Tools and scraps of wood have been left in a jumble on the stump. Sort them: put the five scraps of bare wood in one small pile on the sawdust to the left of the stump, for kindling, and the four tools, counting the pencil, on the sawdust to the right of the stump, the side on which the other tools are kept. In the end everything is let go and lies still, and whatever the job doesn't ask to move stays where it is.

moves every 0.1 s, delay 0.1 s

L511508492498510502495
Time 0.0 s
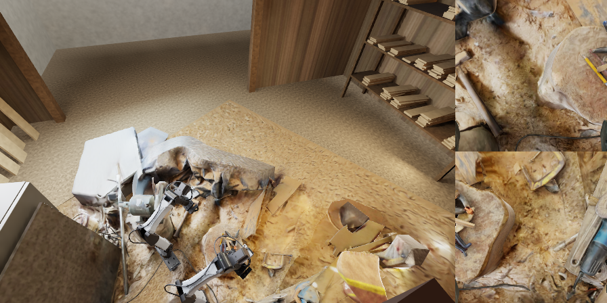C546 R521835358536588532566500425098 L445834450538587532565500424098

L521517485497519504495
L531525477496528507491
L535531474494532508491
L536530473495534508491
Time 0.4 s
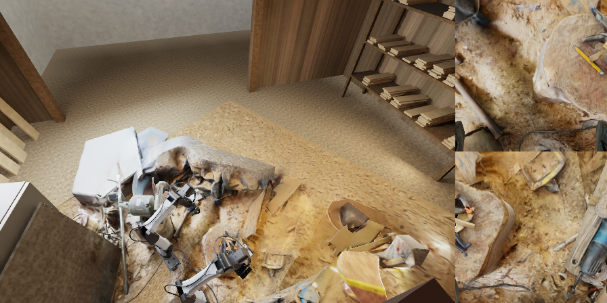C546 R521835358536588532566500425098 L450839446538589524551501414089

L535529473496535508491
L535529472497536508491
L535529471497536508491
L534530471498535508491
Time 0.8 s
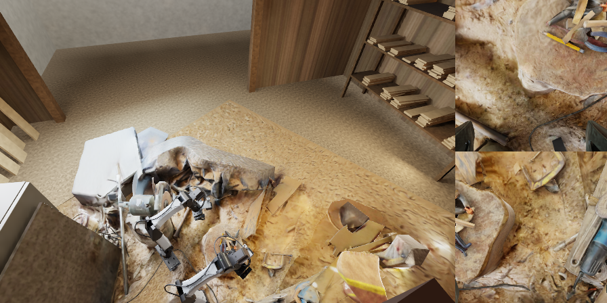C546 R521835358536588532566500425098 L462848438534594508519501402076

L533529471498535508491
L533528472499535508491
L533527472500535508491
L534524473502536507491
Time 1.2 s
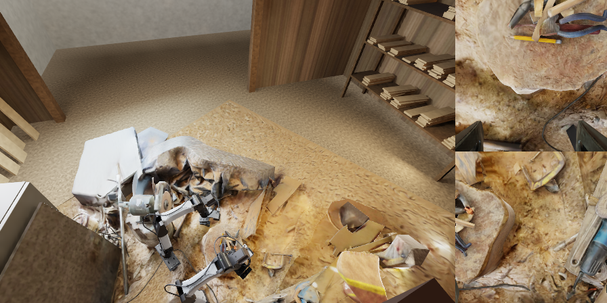C546 R521835358536588532566500425098 L474859429523597495480500402061

L533523474503536507491
L531523476504535507491
L530524477505535508491
L529525476505535508491
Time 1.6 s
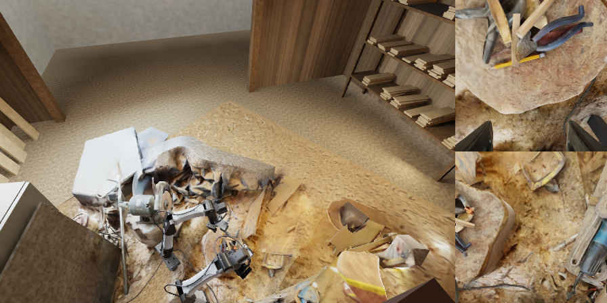C546 R521835358536588532566500425098 L486867420514599492447501415048

L529526476506535508491
L527527476506535508491
L526529477507535508491
L522534479507532508491
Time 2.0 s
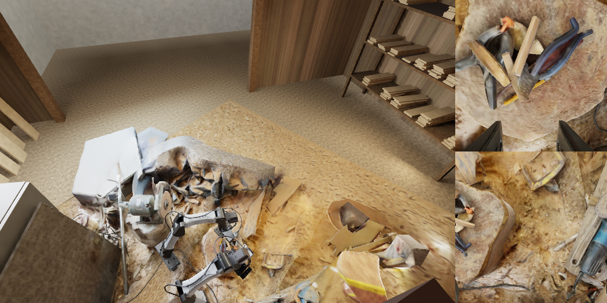C546 R521835358536588532566500425098 L499876413507600495421503438035

L518539481507530508495
L510538488505521506500
L506535495503514504500
L500522499502508503500
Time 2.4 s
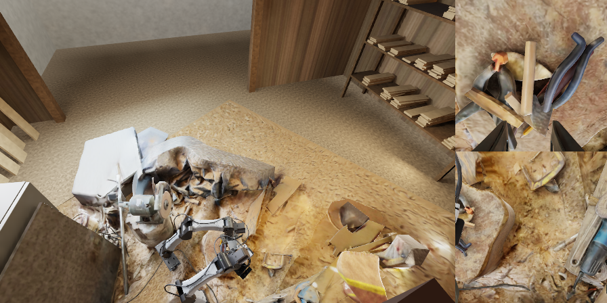C546 R521835358536588532566500425098 L505887407502600500409502459031

L497515499500505503500
L495510499500503504500
L493509499499502505500
L491508499499501505500
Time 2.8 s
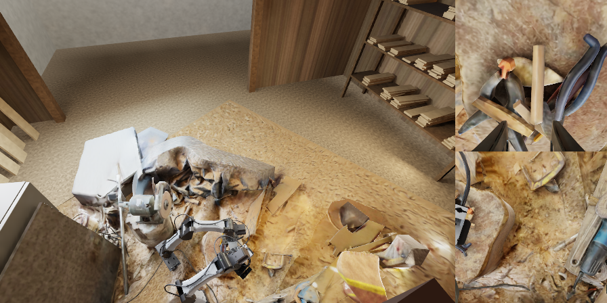C546 R521835358536588532566500425098 L506888408504600502408505462031

L491508498499501506500
L491509498499501506500
L491508498499501506500
L491508498499501506500
L491508498499501506500
L491508498499501506500
L491508498499501506500
L491507498499501505500
L492504498499501504500
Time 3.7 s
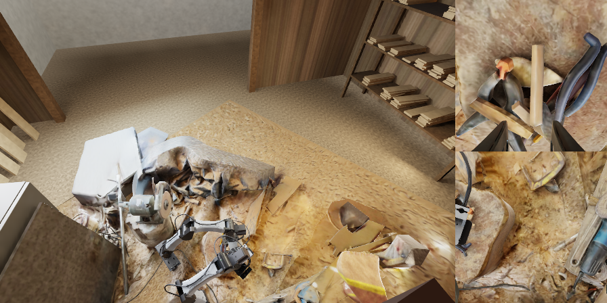C546 R521835358536588532566500425098 L505890408502600502408503462031

L494501498
L494501498
L495501498
L495501498
L495501498
L495501499
L495501498
L495501498
L495501498
L495501498
L495501498
L495501499
L497500499
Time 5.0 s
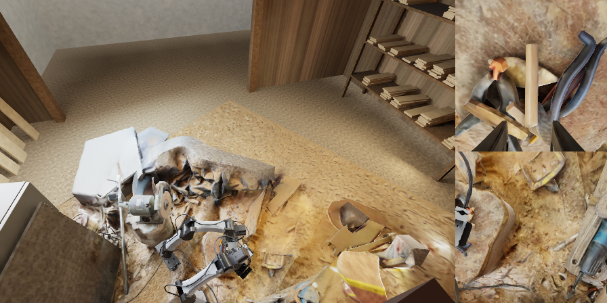C546 R521835358536588532566500425098 L504891408500600501407501462031

L498499499
hold
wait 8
L502512499
L503526500499501499500
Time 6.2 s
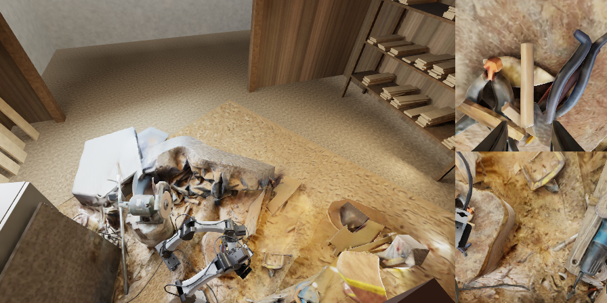C546 R521835358536588532566500425098 L503892408499600501407499463031

L504537500
L509541501499501497500
L512536501500500496500
L514532502500500495500
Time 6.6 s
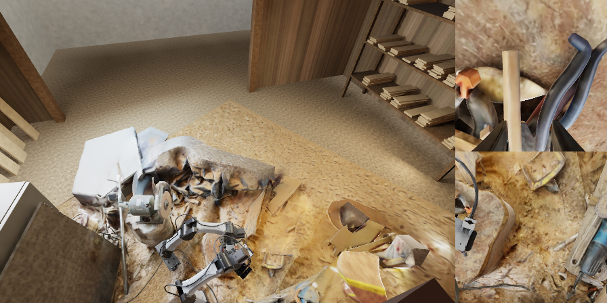C546 R521835358536588532566500425098 L501902407496600500407496464031

L512525501500500496500
L507524501
L504523501
L502522502
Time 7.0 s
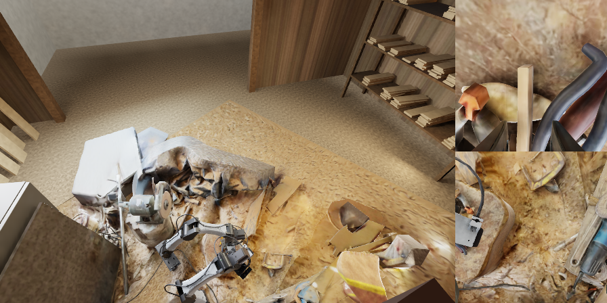C546 R521835358536588532566500425098 L504907407500600500407500464030

L501518502
L501515502
L501513501500499501495
L501513501500499501495
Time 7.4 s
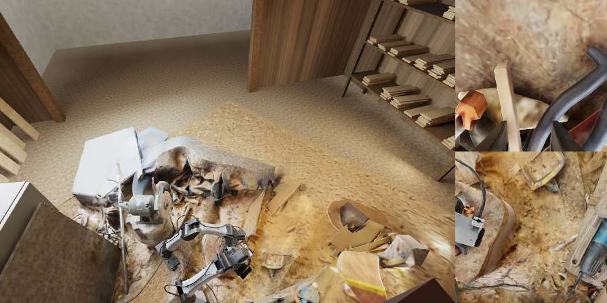C546 R521835358536588532566500425098 L504908407501600500407501464030

L501513501500499501491
L499513501500499502491
L498513501500499502491
L497513501500499503491
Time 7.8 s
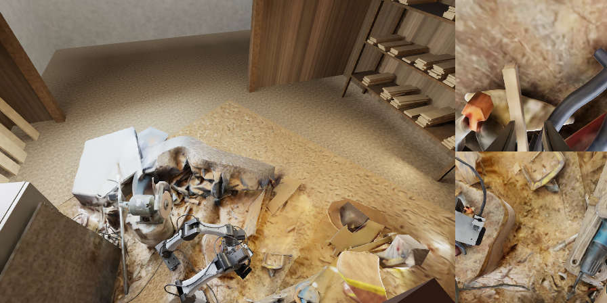C546 R521835358536588532566500425098 L505908407503600500407502464017

L496513501500499503492
L495513501500499504494
L493513501500499504495
L492513500500499505495
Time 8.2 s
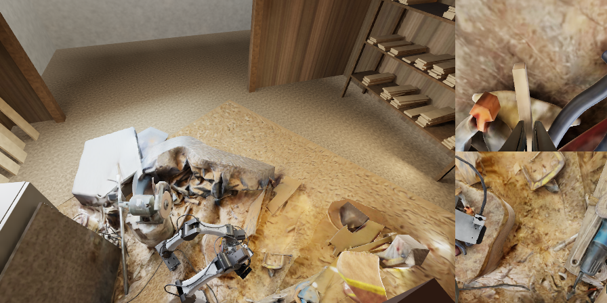C546 R521835358536588532566500425098 L506908407504600500407504464004

L492513500500499505500
L493513501500499504500
L493513502500499504500
L493513502500499504500
L493501501500499504500
L493489501500499504500
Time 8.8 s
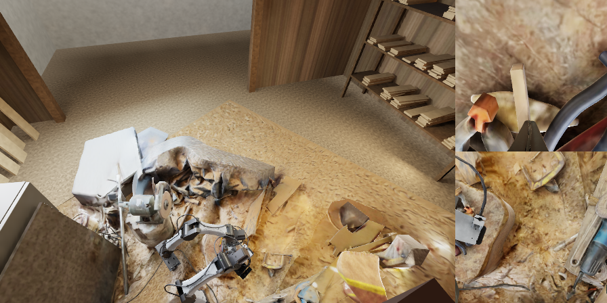C546 R521835358536588532566500425098 L506908407504600500407503464000

L493467501500499504500
L494445503500498503500
L487435514499490500500
L473434523498482498500
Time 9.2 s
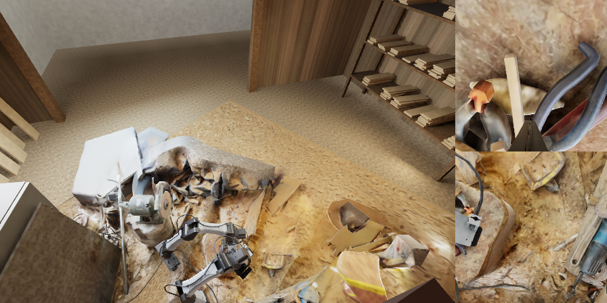C546 R521835358536588532566500425098 L505900407500600499407500464000

R494510510498495502495 L455452533496473498500
R488520521496489505495 L450468539495467497500
R479533534492482507491 L450486539495465497500
R476540542490478508491 L457494537495465495500
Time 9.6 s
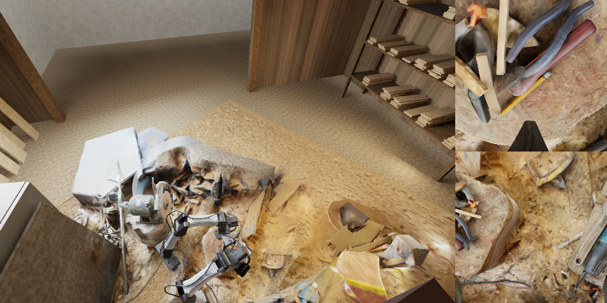C546 R517840363529590531572501431091 L488887419500600495421497439000

R474545546488476508491 L462495537497465492500
R475546546488475507491 L466493539498464490500
R476546546487475505491 L468491541499464488500
R475545546487475504491 L469491542500465488500
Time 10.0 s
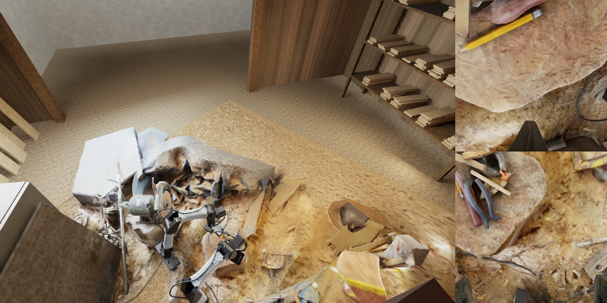C546 R508855379511596524589501454077 L471887431505600492448496415000

R475545547486474503491 L467492542501465488500
R475546546486474503491 L467493542501466489500
R476546543486475502491 L467495542502466489500
R478542543487475500492 L467496543503466489500
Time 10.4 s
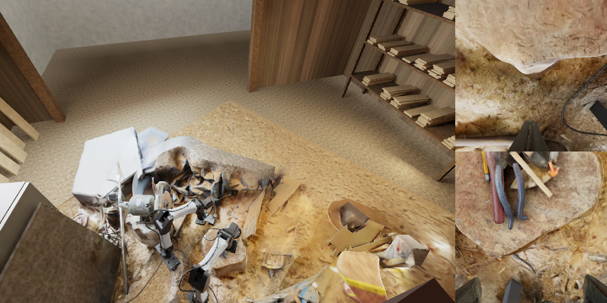C546 R498873394499600508598502480064 L456887444514599494482497402000

R484537536491480498495 L468504542504466489500
R489535529494484498500 L470510541505466489500
R495530516497490498500 L475525539506466489500
R498527508498494499500 L479536538507466489500
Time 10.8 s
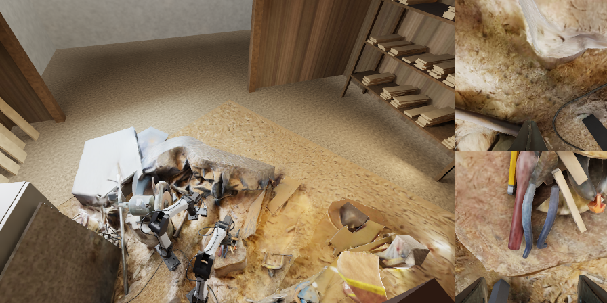C546 R493885405499600501600501499060 L442892453520598500517496402000

R500518502498496499500 L489552533508469490500
R499511499498497500500 L498561532510472490500
R498505499498498500500 L507568529510475491500
R497504497498498500500 L511570529511477491500
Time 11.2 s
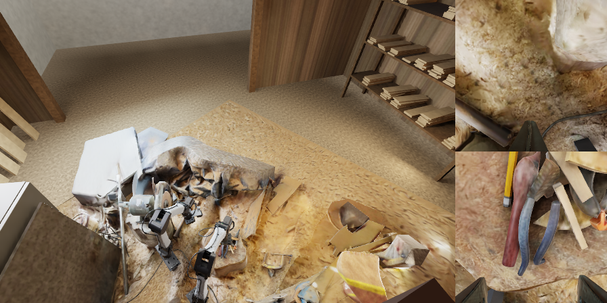C546 R494889406501600502600499500060 L435914454522598504543494410000

R497504496497498501500 L513561531513479492500
R496504495497498501500 L513552534515481492500
R496503495497498501500 L514539535516484493500
R496503495497498501500 L513531533515486494500
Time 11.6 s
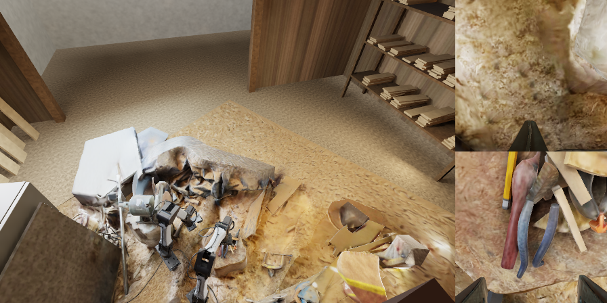C546 R494889406501600502600499500060 L435936455523597509558494418000

R496503495497498501500 L512515531513490495500
R496502495496498501500 L509504527511493496500
R496502495497499501500 L507496523510495497500
R496502495496499501500 L505496518508496498500
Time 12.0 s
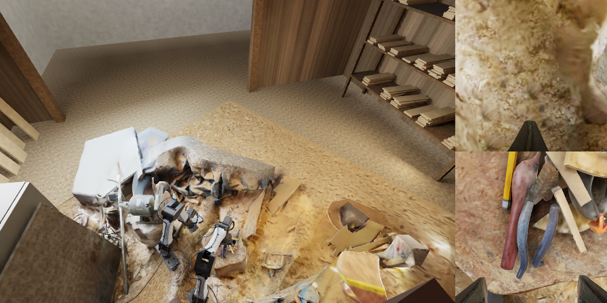C546 R494889406501600502600499501060 L437940459525595516562497422000

R496502495496499501500 L503497514506497499500
R496502495496499501500 L502498512505497499500
R496502495496499501500 L502498511505497499500
R496502495496499501500 L502498511505497499500
